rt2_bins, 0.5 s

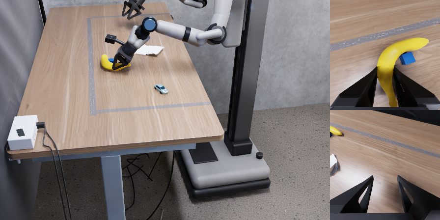R 519 -234 85, 69 27 -67, 36 -93 0, 58. L 627 222 24, 59 -19 -78, -31 -95 0, 36. Base. Camera 731 1796 806, -17 -82 -55, -98 20 0

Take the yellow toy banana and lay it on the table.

0 130 168 146 128 131 157 89 127 83 180 125 128 87 255 128 128 128
